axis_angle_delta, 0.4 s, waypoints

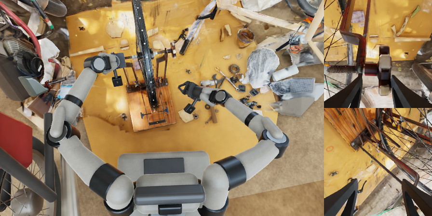R 490 -109 285, 46 59 -67, 11 71 70, 57. L 594 223 394, 52 7 -85, -16 99 -2, 37. Camera 23 24 1359, 32 -2 -95, -2 -100 1

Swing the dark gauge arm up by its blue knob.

right position: -3.5 -0.2 -6.3; rotation: 0.91 0.33 -0.27 18.1; gripper: 5.8
left position: -2.9 0.4 2.1; rotation: 0.63 -0.11 0.77 1.3; gripper: 3.8
